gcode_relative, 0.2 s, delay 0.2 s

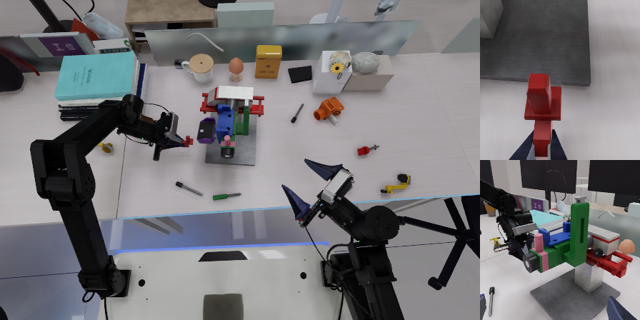R 220 -178 246, 71 71 1, 71 -71 -3, 86. L 409 137 57, -7 -81 -58, -100 6 4, 10. Camera 32 -29 793, 39 -3 -92, -4 -100 1

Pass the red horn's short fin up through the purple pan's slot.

T1 G91 G1 X0.0 Y0.0 Z0.0 A0.0 B0.0 C0.0 S86.9
T2 G91 G1 X0.4 Y-8.0 Z2.1 A-0.3 B-0.5 C-0.2 S0.0
